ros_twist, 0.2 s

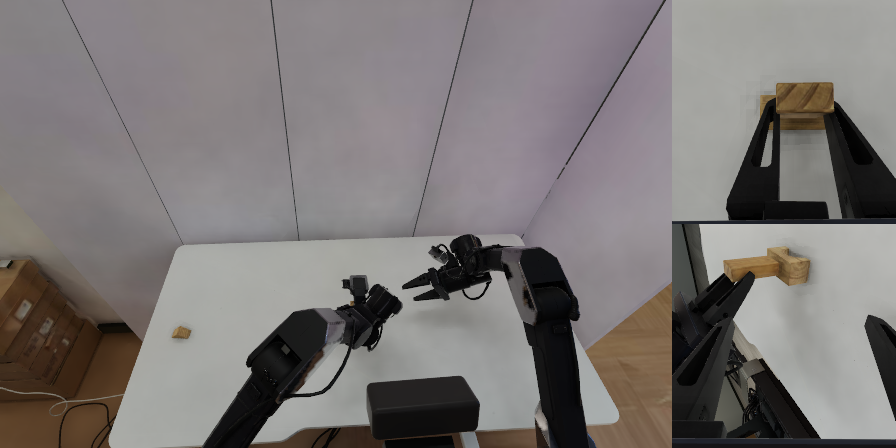R 434 -162 104, 6 85 -52, 8 -53 -85, 83. L 406 -6 81, 70 -1 -72, -1 -100 0, 29. Camera -57 80 892, 69 -5 -72, -6 -100 0

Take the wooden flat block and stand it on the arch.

right_twist: {linear: {x: 0.000, y: 0.000, z: 0.000}, angular: {x: 0.00, y: 0.00, z: 0.00}}
right_gripper: {position: 0.083}
left_twist: {linear: {x: 0.000, y: 0.000, z: 0.000}, angular: {x: 0.02, y: -0.03, z: 0.01}}
left_gripper: {position: 0.054}
